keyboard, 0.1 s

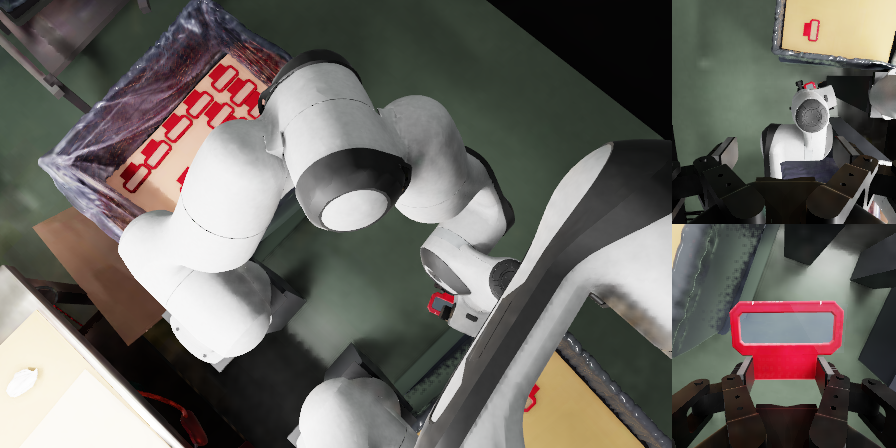R 266 1099 49, -1 100 -1, -91 0 40, 52. L 316 562 72, 4 100 2, -67 4 -74, 85. Camera 1079, 0 98 18, 100 0 0

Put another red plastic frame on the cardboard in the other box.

R> d7 f2 s13 e2 x40
